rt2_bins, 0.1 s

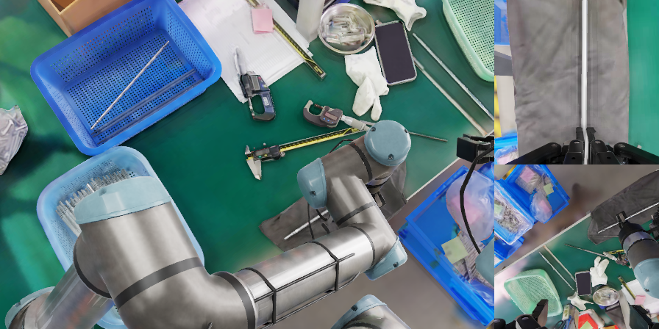R 371 -363 432, 50 -2 -87, 2 100 -1, 88. L 409 -228 29, 1 0 -100, 85 52 1, 6. Camera 73 17 1257, 31 -1 -95, -3 -100 0

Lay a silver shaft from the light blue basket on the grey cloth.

0 128 128 128 128 128 128 0 128 128 128 128 128 128 255
